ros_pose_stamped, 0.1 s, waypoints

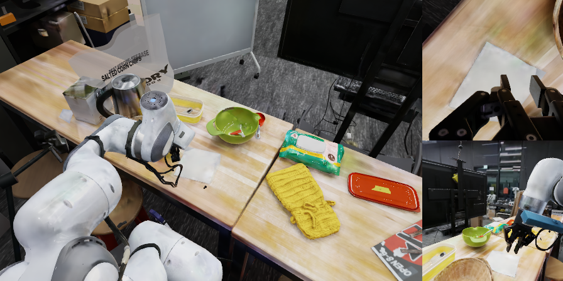R 233 318 112, 22 20 -95, 43 86 28, 31. Camera -95 -254 860, 45 52 -73, 75 -66 0
pose: {position: {x: 0.2334, y: 0.3176, z: 0.1117}, orientation: {x: 0.236, y: 0.960, z: 0.124, w: 0.084}}
gripper: {position: 0.0308}

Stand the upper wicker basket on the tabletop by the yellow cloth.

pose: {position: {x: 0.2126, y: 0.3607, z: 0.1146}, orientation: {x: 0.254, y: 0.951, z: 0.150, w: 0.088}}
gripper: {position: 0.0297}
